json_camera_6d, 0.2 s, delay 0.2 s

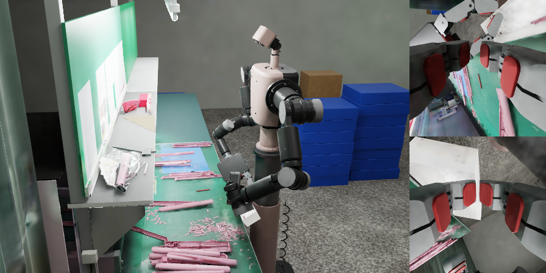R 234 339 2021, 40 83 -38, 87 -47 -11, 9. L 155 265 1953, 13 16 98, -16 98 -13, 24. Camera 1027, 0 -94 -34
{"right": {"position": [0.234, 0.339, 2.021], "rotation": [0.276, 0.290, 0.916, 0.873, -0.474, -0.113], "gripper": 0.009}, "left": {"position": [0.155, 0.265, 1.953], "rotation": [0.978, 0.144, -0.149, -0.165, 0.977, -0.135], "gripper": 0.024}}

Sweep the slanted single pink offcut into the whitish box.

{"right": {"position": [0.235, 0.339, 2.021], "rotation": [0.277, 0.290, 0.916, 0.873, -0.475, -0.113], "gripper": 0.009}, "left": {"position": [0.080, 0.286, 1.952], "rotation": [0.993, 0.117, -0.024, -0.119, 0.978, -0.171], "gripper": 0.024}}
